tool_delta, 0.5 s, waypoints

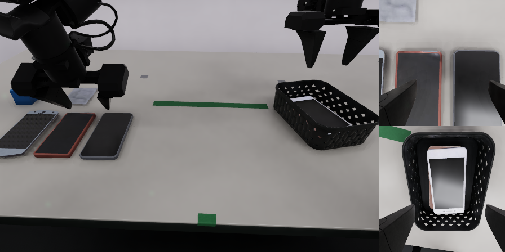R 279 163 448, 3 99 -14, 98 0 20, 79. L -203 241 401, 1 92 39, 100 0 -2, 77. Camera 302, 0 59 81, 100 -1 0

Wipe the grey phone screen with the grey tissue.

R500500500500500500501 L632419574501457501501
